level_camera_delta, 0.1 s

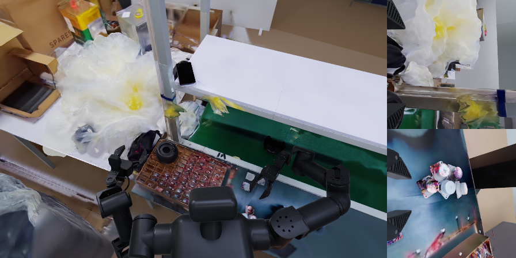R 309 1243 437, -43 74 -51, -76 1 65, 52. L -323 1049 625, 21 26 94, 97 3 -23, 108. Camera 1299, -2 82 57, 100 2 0

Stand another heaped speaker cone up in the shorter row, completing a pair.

R485502484500469501501
